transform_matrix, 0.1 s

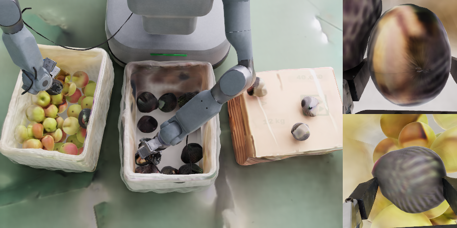R 176 -508 159, -29 -6 -95, 42 89 -19, 73. L 450 -99 33, 10 -40 -91, -83 -54 15, 84. Camera 933 -4 1924, -34 1 -94, -2 100 2
right matrix: -0.860 0.419 -0.293 0.176 0.454 0.889 -0.061 -0.508 0.235 -0.185 -0.954 0.159; gripper: 0.073
left matrix: 0.553 -0.826 0.104 0.450 -0.737 -0.544 -0.402 -0.099 0.389 0.146 -0.910 0.033; gripper: 0.084

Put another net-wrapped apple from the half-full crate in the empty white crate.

right matrix: -0.858 0.421 -0.294 0.176 0.457 0.888 -0.060 -0.508 0.236 -0.186 -0.954 0.160; gripper: 0.066
left matrix: 0.552 -0.827 0.107 0.449 -0.737 -0.544 -0.402 -0.097 0.391 0.143 -0.909 0.044
